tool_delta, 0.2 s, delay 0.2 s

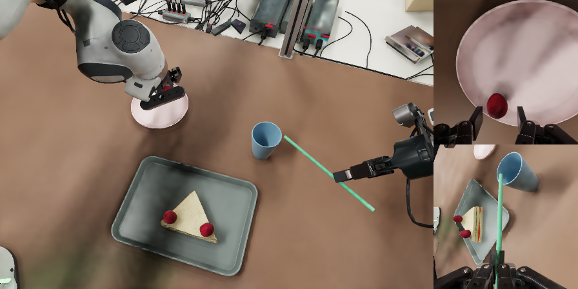R 266 559 217, -70 71 1, 68 66 33, 4. L -172 700 574, -1 92 39, -93 13 -34, 48. Camera 754, 0 88 47, 100 0 0

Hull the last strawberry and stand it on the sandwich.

R500500500500500500496 L495491494503499498499
